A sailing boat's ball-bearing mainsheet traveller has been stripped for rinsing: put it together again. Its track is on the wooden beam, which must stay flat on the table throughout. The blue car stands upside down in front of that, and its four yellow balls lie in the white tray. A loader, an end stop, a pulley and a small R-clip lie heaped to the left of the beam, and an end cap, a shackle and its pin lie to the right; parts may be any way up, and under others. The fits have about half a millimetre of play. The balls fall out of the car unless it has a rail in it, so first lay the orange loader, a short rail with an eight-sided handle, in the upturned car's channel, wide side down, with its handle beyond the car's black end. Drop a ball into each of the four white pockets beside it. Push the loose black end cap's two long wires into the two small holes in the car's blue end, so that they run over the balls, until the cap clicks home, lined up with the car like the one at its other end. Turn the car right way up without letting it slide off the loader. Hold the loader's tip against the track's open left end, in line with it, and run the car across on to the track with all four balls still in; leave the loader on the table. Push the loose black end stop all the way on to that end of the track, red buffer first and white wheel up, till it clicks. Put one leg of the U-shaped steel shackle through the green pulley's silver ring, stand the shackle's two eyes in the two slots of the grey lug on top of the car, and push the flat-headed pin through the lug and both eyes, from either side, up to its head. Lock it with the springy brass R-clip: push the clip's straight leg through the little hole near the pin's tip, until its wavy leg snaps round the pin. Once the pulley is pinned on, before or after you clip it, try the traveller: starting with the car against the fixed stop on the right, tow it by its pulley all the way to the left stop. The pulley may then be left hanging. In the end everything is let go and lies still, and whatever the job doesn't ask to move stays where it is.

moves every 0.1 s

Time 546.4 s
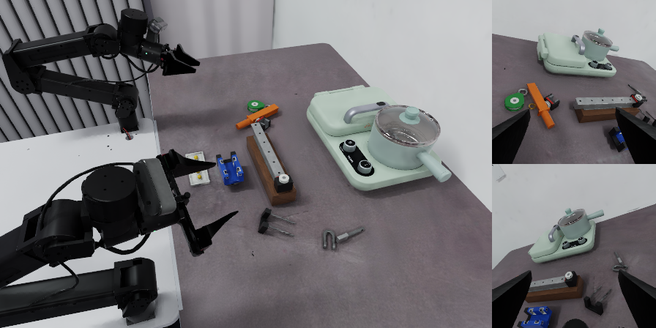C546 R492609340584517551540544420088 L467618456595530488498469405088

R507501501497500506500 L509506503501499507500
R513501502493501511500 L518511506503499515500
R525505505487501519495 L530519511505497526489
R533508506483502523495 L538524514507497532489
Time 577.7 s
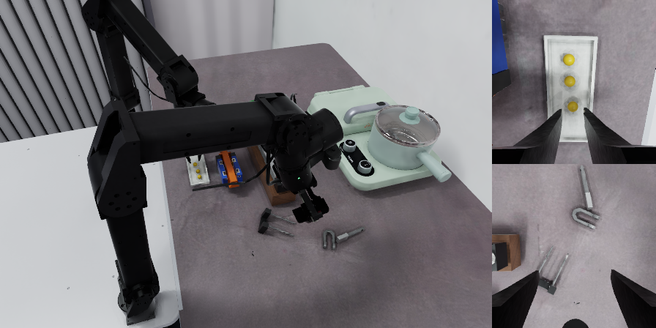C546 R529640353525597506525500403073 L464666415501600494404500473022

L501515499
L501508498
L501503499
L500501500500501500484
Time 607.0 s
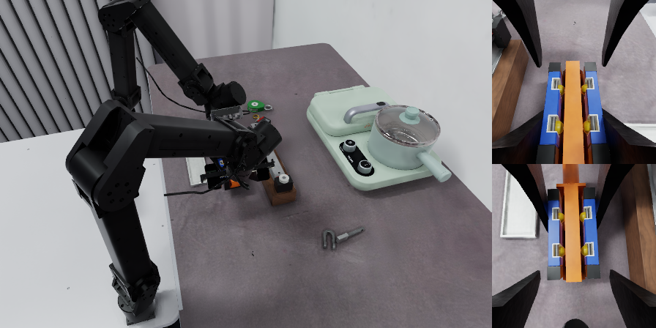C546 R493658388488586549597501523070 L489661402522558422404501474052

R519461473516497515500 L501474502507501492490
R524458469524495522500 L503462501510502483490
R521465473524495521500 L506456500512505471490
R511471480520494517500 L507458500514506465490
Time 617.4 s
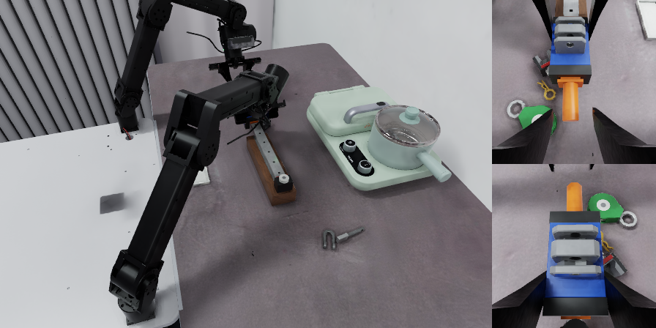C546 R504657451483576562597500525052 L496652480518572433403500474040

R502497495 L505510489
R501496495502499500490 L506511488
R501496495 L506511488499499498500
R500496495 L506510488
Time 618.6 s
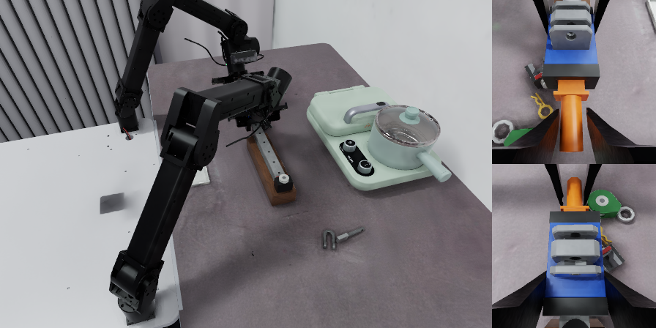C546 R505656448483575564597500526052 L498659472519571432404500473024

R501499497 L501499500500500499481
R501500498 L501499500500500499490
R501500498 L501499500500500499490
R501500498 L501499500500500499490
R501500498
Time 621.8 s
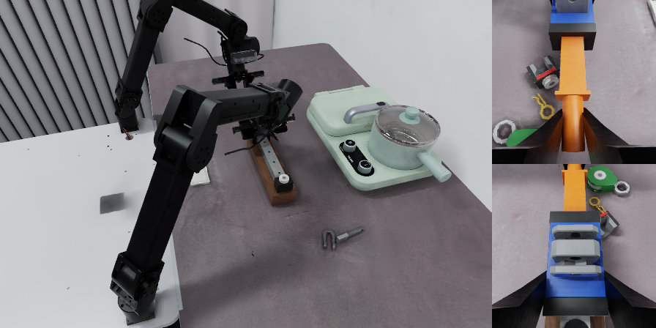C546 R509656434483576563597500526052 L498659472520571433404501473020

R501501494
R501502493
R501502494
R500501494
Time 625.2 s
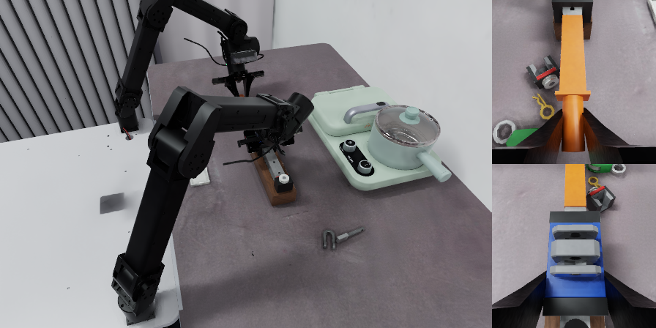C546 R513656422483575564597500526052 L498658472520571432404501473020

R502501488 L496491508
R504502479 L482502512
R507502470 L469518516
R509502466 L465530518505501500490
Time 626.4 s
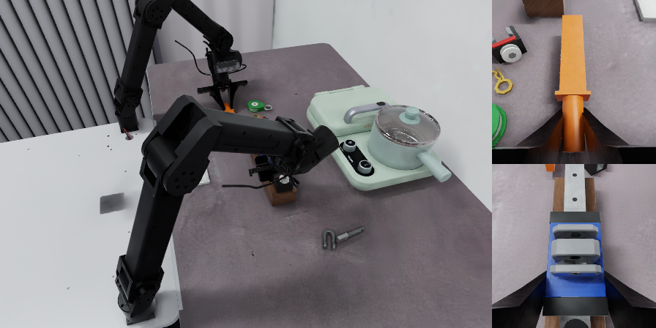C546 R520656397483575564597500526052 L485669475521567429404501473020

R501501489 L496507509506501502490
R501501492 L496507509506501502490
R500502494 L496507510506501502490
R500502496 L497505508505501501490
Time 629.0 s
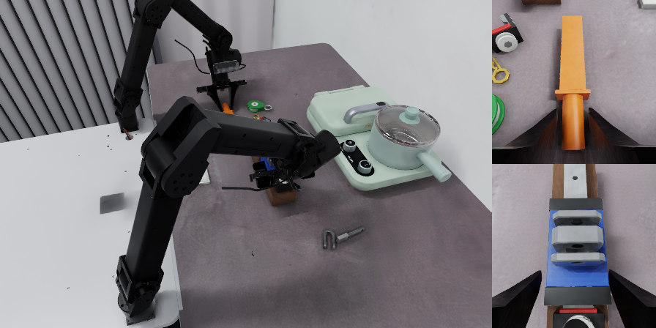C546 R521658392485579560597500524068 L484669478519571432403501474032

R504473492505500501500 L501483511500497500500
R504467487505502501500 L503479509500495501500
R507465481502512503484 L515477495499488501516
R509467478499520505484 L526478481499482501516
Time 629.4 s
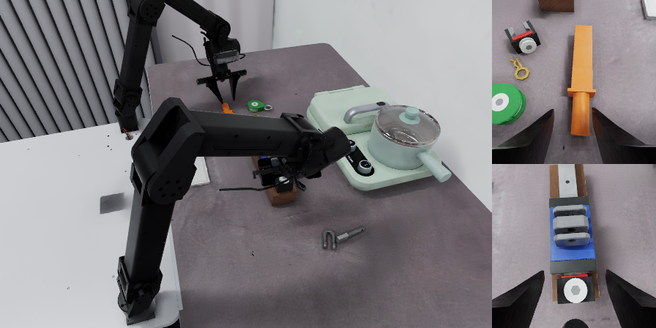C546 R523648384490579560599501515058 L486662479525572435406501465043

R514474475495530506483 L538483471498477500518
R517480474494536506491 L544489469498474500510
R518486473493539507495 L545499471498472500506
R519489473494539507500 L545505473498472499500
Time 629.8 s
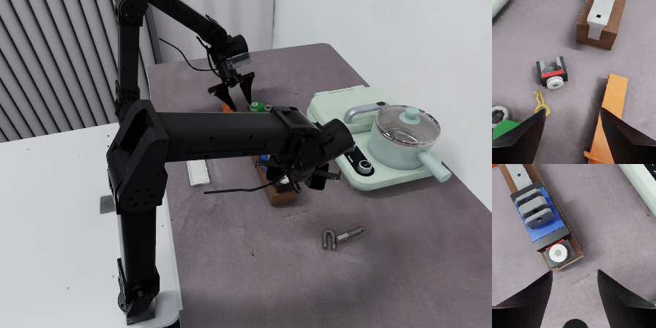C546 R528642373509586550595507471045 L499660466541572444420500440057

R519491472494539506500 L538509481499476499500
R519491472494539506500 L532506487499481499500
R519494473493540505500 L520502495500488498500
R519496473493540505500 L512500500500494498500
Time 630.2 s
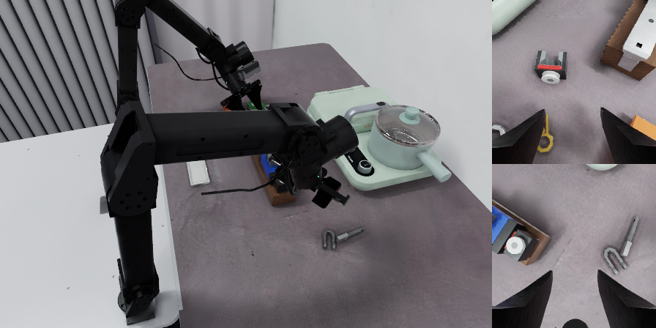C546 R534641361523593530570506429045 L507663461551572453432499426057

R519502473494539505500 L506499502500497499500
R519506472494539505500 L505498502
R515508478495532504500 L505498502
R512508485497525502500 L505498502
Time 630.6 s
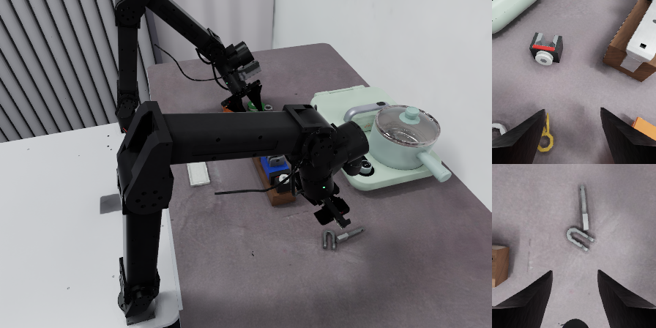C546 R539644351524597508533499406045 L508663461551572453434499425057

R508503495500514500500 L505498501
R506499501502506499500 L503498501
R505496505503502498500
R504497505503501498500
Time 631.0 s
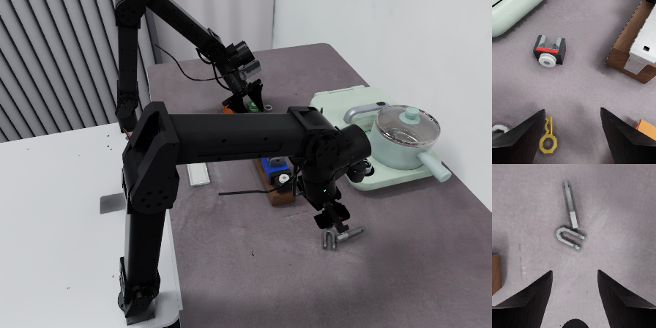C546 R540645349524597504525498403045 L509663461552571454434500425057

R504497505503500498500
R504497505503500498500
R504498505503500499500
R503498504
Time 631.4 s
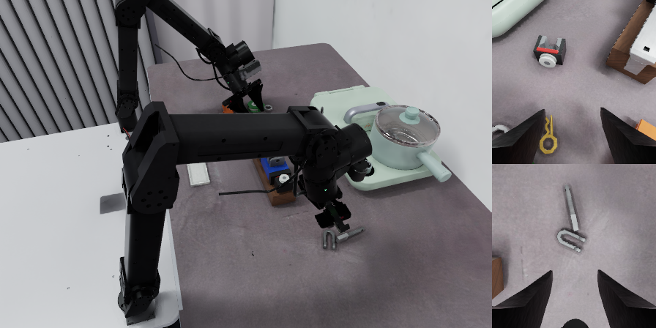C546 R541644350525597505525499403045 L509663461552571454434500425057

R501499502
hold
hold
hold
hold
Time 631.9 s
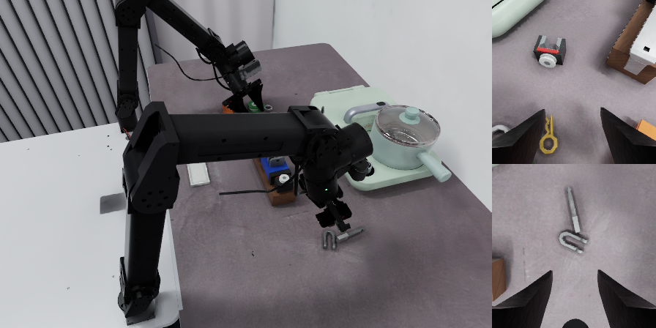C546 R541644350525597506525500403045 L509663461553571454434500425057

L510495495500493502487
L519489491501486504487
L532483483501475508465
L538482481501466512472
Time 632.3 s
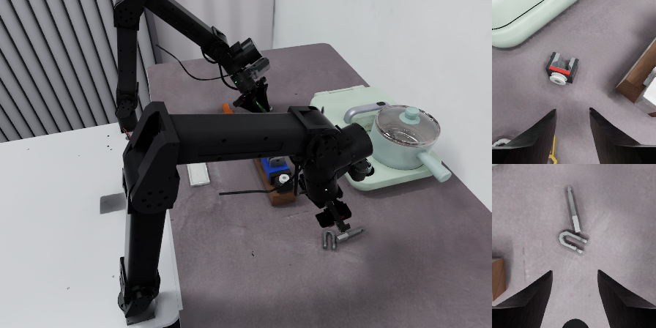C546 R541644350525597506525500403045 L518658456556575466450498413027

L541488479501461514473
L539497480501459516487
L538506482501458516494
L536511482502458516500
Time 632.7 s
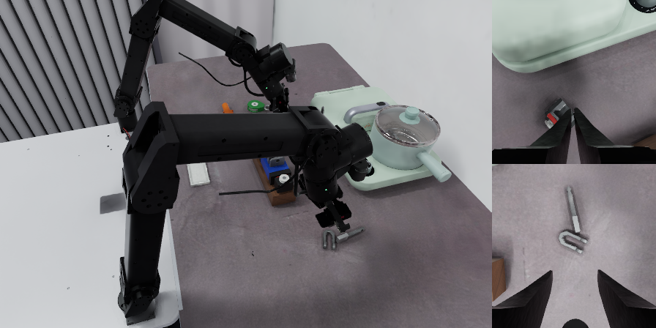C546 R541644350525597506525500403045 L535654446553585494496495400004

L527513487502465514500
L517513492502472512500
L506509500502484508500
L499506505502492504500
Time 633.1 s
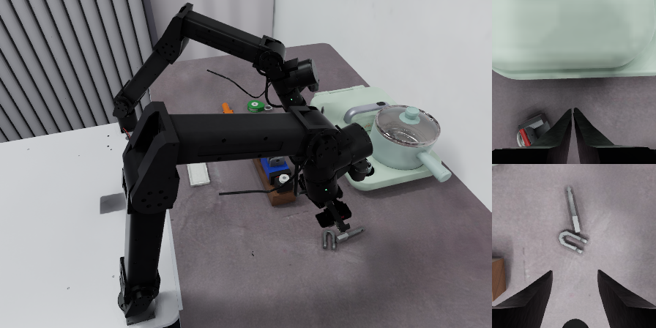C546 R541644350525597506525500403045 L543657441542590508524498403003

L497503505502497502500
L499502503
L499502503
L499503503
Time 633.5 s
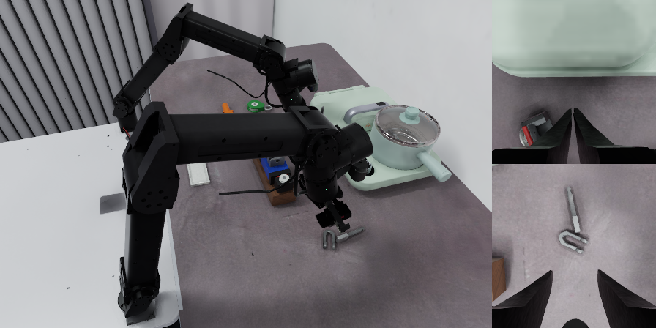C546 R541644350525597506525500403045 L542657442541591510526499403003

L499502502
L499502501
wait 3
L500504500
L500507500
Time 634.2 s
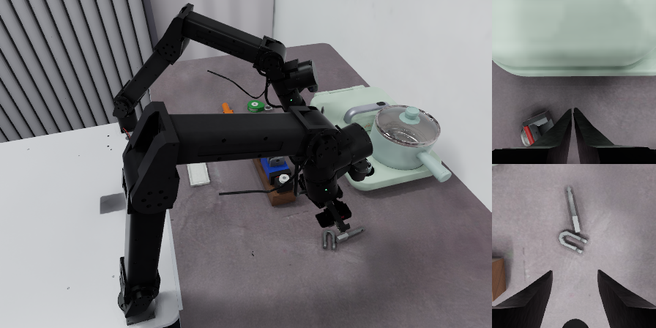C546 R541644350525597506525500403045 L542658443541591511526500403003

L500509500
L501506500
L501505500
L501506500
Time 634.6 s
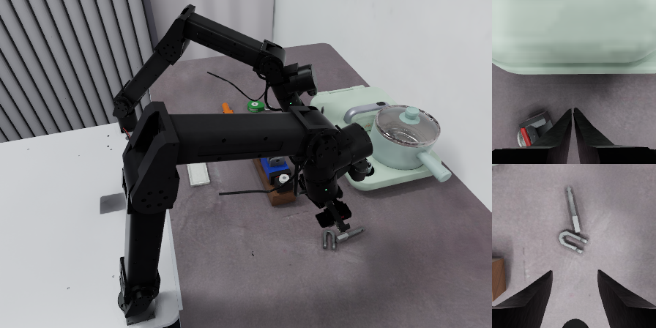C546 R541644350525597506525500403045 L542661443540591511526500403003

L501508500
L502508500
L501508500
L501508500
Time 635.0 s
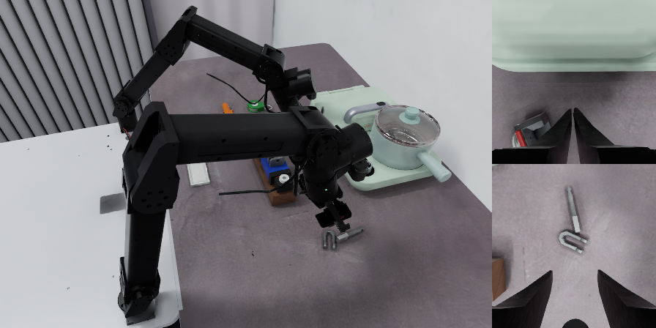C546 R541644350525597506525500403045 L542664443540591511526500403003

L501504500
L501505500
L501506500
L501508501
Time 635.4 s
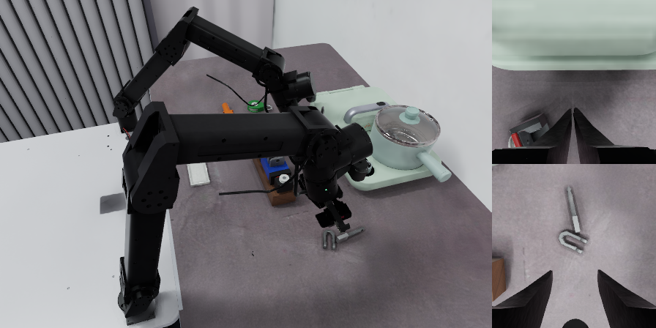C546 R541644350525597506525500403045 L542666443540591511526500403003

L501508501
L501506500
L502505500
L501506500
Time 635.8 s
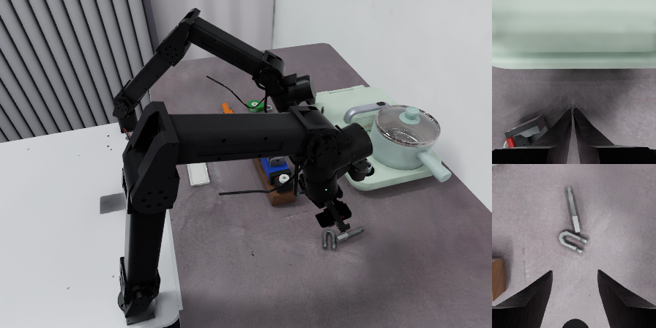C546 R541644350525597506525500403045 L542669443541591511526500404003

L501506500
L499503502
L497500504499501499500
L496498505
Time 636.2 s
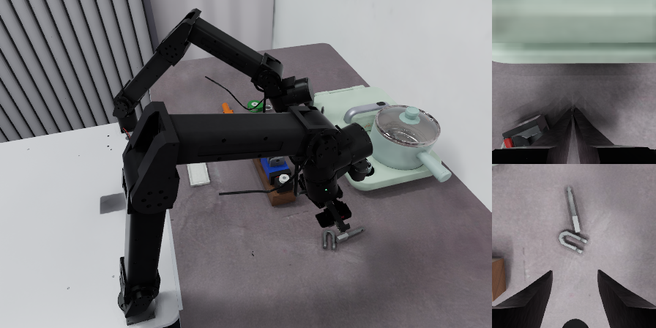C546 R541644350525597506525500403045 L541671444540591511526500404003

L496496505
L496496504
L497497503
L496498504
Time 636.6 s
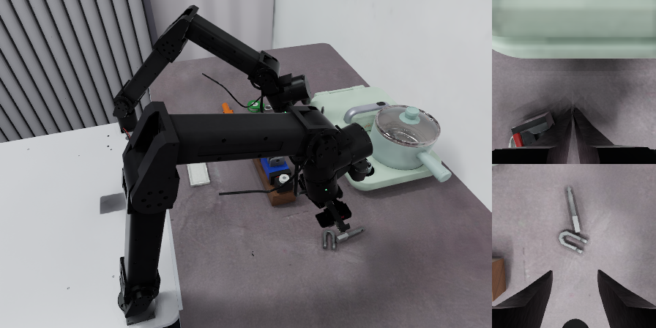C546 R541644350525597506525500403045 L539670446541591511527499404003

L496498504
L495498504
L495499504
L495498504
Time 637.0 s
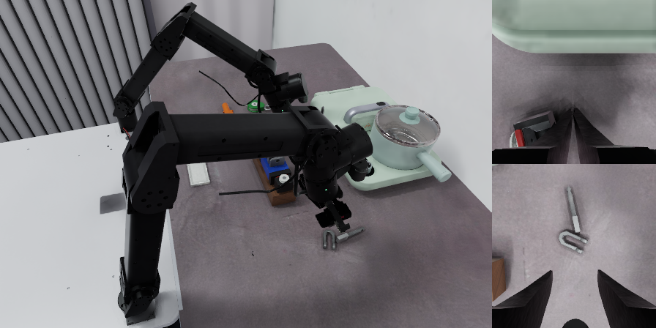C546 R541644350525597506525500403045 L537670447541591511526499404003

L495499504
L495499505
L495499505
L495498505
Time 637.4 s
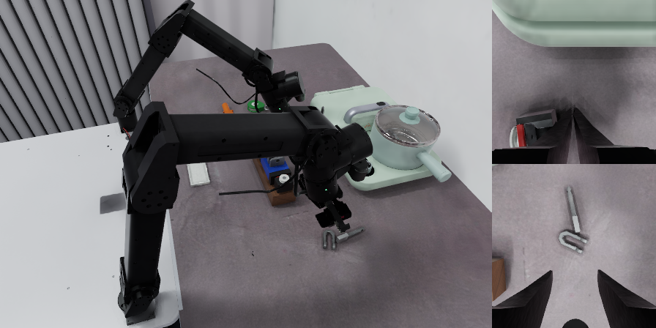C546 R541644350525597506525500403045 L535670449541591511527499404003

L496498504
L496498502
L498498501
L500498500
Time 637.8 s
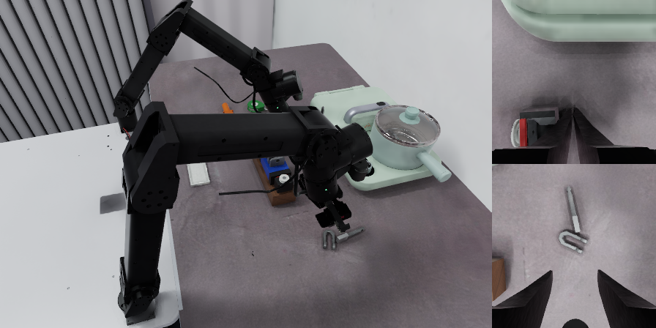C546 R541644350525597506525500403045 L534670451541591511527499404003

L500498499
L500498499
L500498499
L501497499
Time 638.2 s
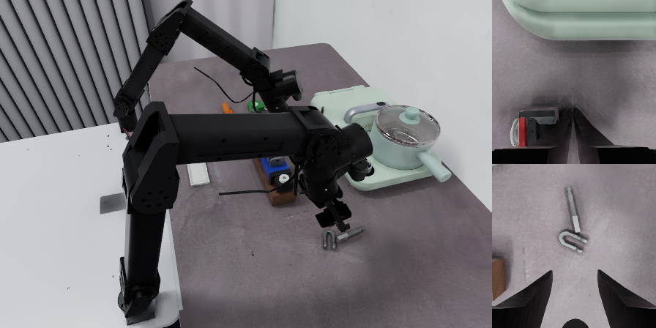C546 R541644350525597506525500403045 L534670451541591510526499403003

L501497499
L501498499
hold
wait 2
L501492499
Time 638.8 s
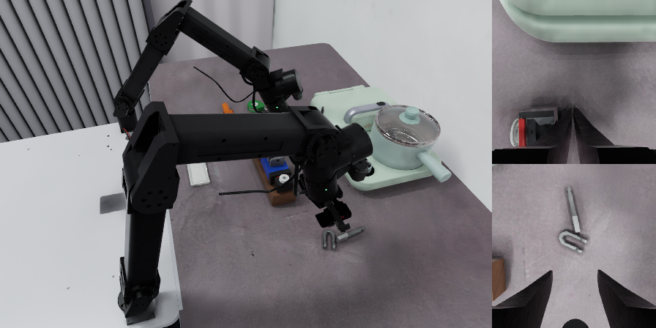C546 R541644350525597506525500403045 L534670450541591510525499403003

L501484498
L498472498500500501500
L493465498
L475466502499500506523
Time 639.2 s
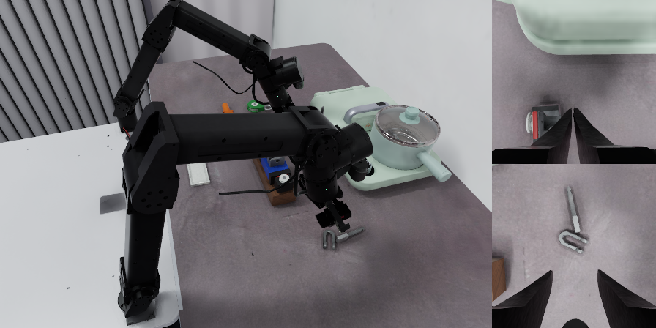C546 R541644350525597506525500403045 L533659450541591509525499403007

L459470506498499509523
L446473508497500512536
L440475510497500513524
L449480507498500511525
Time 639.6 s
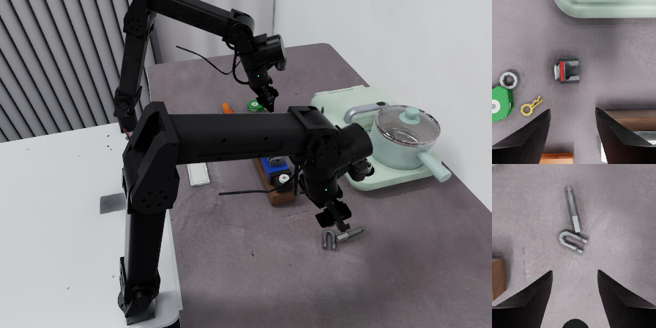C546 R541644350525597506525500403045 L515647453530595506526498403049

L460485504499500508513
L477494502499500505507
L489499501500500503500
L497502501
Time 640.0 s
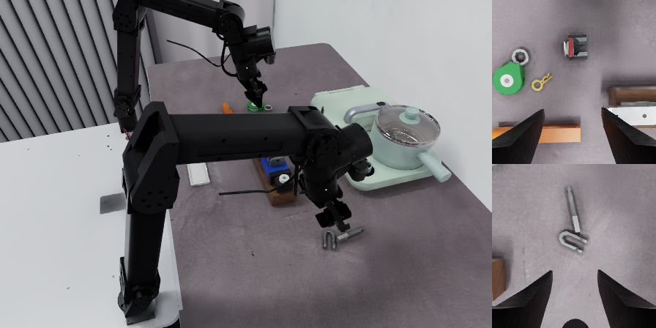C546 R541644350525597506525500403045 L508644454526596505526498403059

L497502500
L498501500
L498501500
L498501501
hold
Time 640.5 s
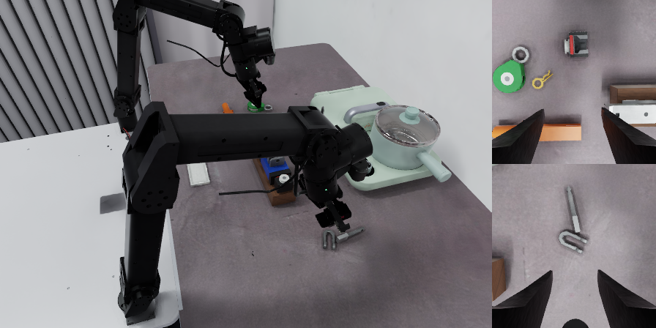C546 R541644350525597506525500403045 L507644454525597505526499403059

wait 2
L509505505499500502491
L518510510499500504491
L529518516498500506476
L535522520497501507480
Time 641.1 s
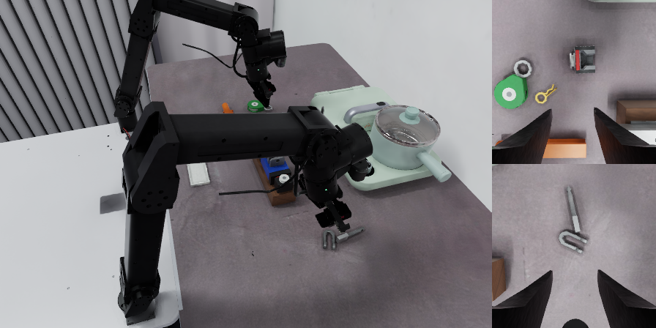C546 R541644350525597506525500403045 L515649459520598505527500404038

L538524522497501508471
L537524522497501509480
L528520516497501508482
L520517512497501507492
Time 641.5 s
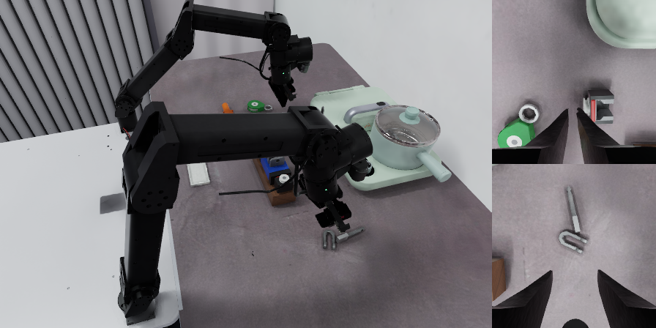C546 R541644350525597506525500403045 L530657467511599503527500404007

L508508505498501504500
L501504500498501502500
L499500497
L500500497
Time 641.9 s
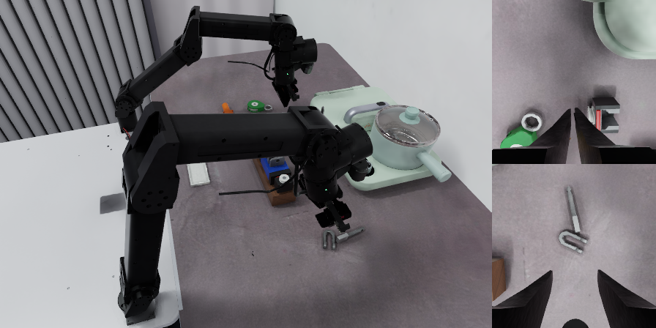C546 R541644350525597506525500403045 L531658469509600502527500404005

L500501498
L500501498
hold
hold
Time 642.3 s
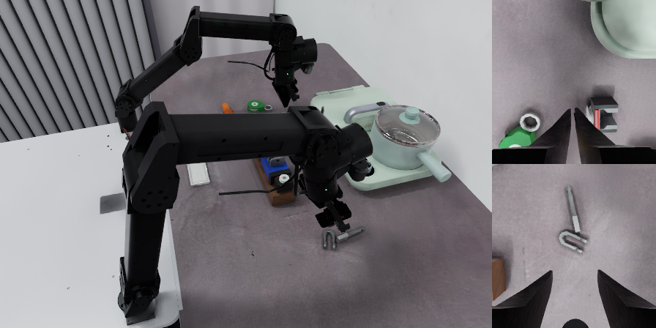C546 R541644350525597506525500403045 L531658468509600501527499404005

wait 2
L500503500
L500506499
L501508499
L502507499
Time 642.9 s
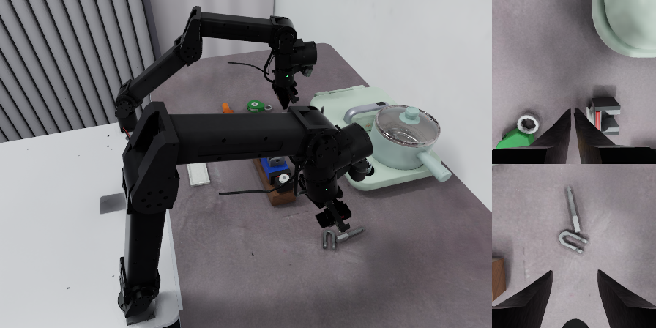C546 R541644350525597506525500403045 L531661468508600501526499404005

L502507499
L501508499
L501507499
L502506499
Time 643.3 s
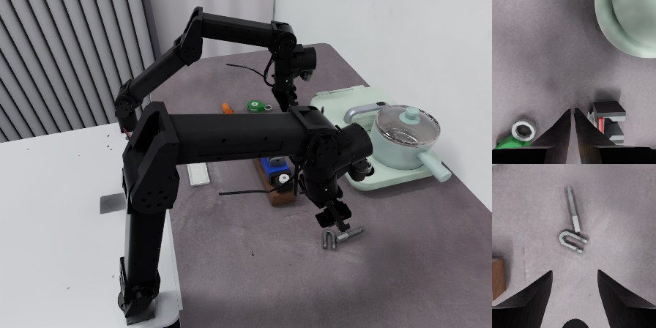C546 R541644350525597506525500403045 L530664468507600501526499404005

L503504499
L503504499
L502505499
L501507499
